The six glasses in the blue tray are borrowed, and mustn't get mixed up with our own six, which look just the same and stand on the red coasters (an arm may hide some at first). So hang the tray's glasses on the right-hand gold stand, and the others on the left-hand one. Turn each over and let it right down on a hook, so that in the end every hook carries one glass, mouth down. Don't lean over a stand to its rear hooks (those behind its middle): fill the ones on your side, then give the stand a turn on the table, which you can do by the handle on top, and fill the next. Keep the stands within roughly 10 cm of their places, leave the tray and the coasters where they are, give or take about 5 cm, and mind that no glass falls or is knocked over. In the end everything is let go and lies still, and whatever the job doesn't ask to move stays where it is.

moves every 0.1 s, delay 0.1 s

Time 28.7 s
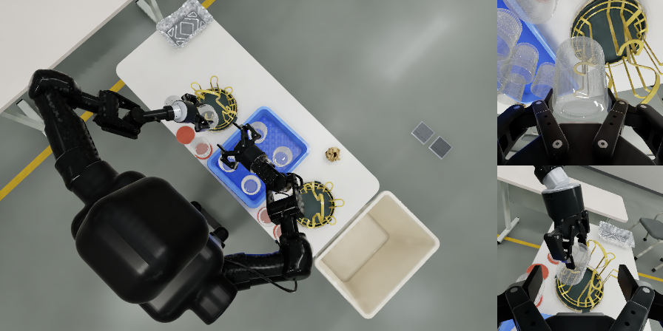C583 R480763311435537566440529425086e531713214 L463796336546587520540500408068e372701323

L501506499
L501507498
L500508498
L500508498
L500508499
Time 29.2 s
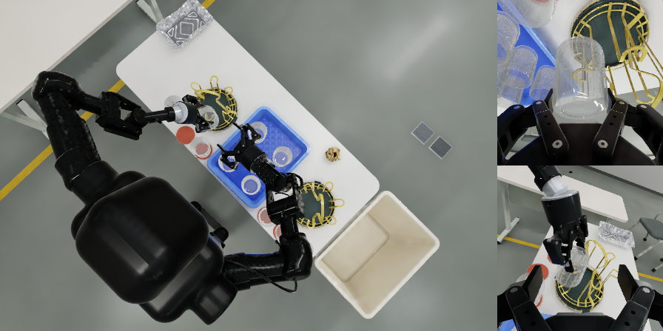C583 R480763311435537566440529425086e531713214 L463800336546587520540500408068e373703323

L501506499
L500506499
L501507498
L500508499
L500508498
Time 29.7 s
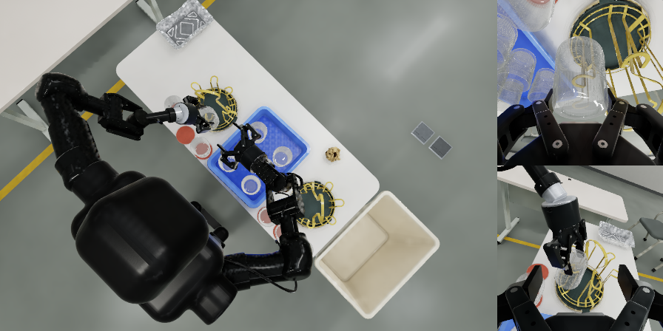C583 R480763311435537566440529425086e531713214 L463803336546587520540500408068e374705323

L500506499
L501507498
L501507499
L500508498
L500508498
